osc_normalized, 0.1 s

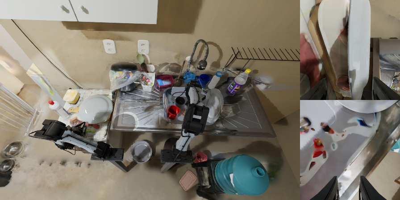R 290 -373 234, -14 -46 -88, -61 -66 44, 25. L 216 465 72, 95 -21 -24, 22 -11 97, 49. Camera -185 -38 1098, 54 0 -84, 3 -100 2

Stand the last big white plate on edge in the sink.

[-0.050, -0.069, 0.034, 0.017, -0.012, -0.050, 0.49, 0.037, -0.010, 0.000, -0.008, 0.007, 0.007, 0.02]
